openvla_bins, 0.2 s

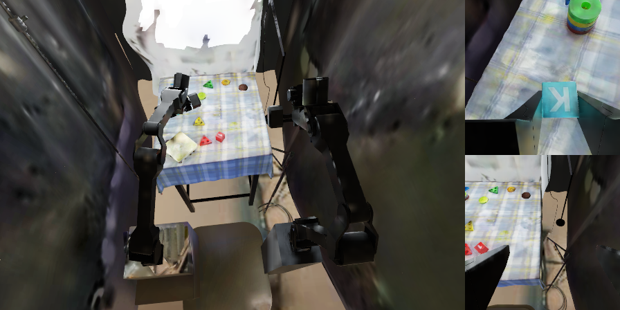R 190 -139 744, -7 -33 94, 99 -10 4, 86. L -244 -202 1056, -25 -3 97, 89 -40 22, 24. Camera 872, -1 -49 -87

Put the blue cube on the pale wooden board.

128 128 128 128 128 128 255 129 130 124 128 130 132 0
